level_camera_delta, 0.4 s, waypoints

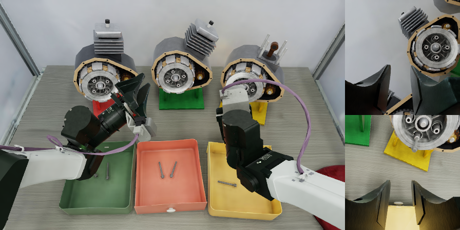R 181 557 399, 13 33 94, 95 -31 -3, 32. L -71 462 447, 77 -23 60, 35 93 -10, 31. Camera 709, 0 80 60, 100 0 0

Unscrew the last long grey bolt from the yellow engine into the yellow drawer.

R510486531513523501501 L500500500500500500501
